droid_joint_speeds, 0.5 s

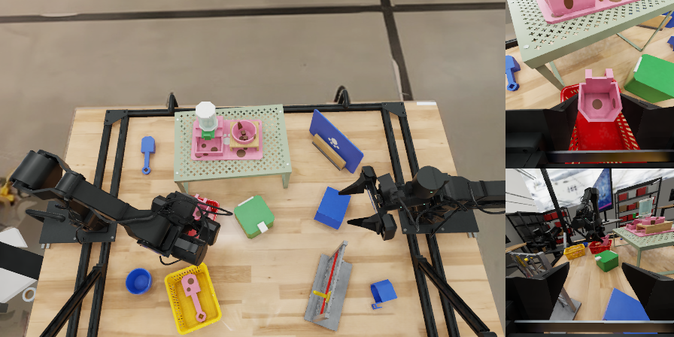R joints 0 4 3 -7 -7 13, -22 -221 173, -12 98 -13, 97 9 -23, 80. L joints -23 92 51 -44 -45 -84, 8 166 90, 63 -32 -70, -45 -89 0, 54. Camera -308 7 1020, 43 0 -90, -2 -100 -2

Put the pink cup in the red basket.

[0.00, 0.00, 0.00, 0.00, 0.00, 0.00, 0.00, 0.00, 0.05, -0.06, 0.11, 0.00, 0.00, 0.83]
